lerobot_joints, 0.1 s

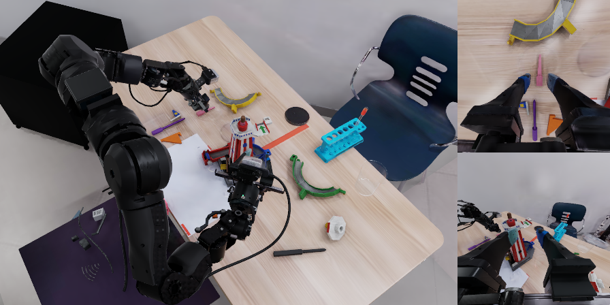R joints -20 45 -8 100 31 25 20, 294 -139 259, 78 63 0, 63 -78 -3, 34. L joints -33 -36 56 56 -59 13 36, 364 236 40, 43 2 -90, -3 -100 -3, 29. Camera -98 -572 1094, 33 47 -82, 83 -56 1
{"right_j1.pos": -19.8, "right_j2.pos": 45.0, "right_j3.pos": -7.5, "right_j4.pos": 100.1, "right_j5.pos": 30.8, "right_j6.pos": 25.1, "right_j7.pos": 20.4, "right_grip.pos": 36, "left_j1.pos": -33.2, "left_j2.pos": -36.0, "left_j3.pos": 55.6, "left_j4.pos": 55.6, "left_j5.pos": -59.4, "left_j6.pos": 13.2, "left_j7.pos": 36.1, "left_grip.pos": 31}

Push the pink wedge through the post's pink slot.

{"right_j1.pos": -19.8, "right_j2.pos": 45.0, "right_j3.pos": -7.5, "right_j4.pos": 100.1, "right_j5.pos": 30.8, "right_j6.pos": 25.1, "right_j7.pos": 20.4, "right_grip.pos": 37, "left_j1.pos": -35.0, "left_j2.pos": -31.0, "left_j3.pos": 55.9, "left_j4.pos": 46.0, "left_j5.pos": -58.9, "left_j6.pos": 9.7, "left_j7.pos": 32.5, "left_grip.pos": 30}
